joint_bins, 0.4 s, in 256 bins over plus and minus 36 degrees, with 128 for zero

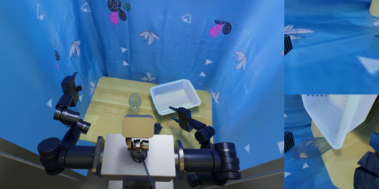R joints 94 -98 74 126 21 -78 -108, 382 -216 144, 61 62 -49, -44 -26 -86, 91. L joints 31 91 -63 -134 7 127 68, 465 405 406, 93 3 -37, -37 1 -93, 92. Camera -171 -23 1284, 53 2 -85, 3 -100 -1

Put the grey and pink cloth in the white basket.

166 130 123 128 159 79 167 253 128 128 128 128 128 128 128 252
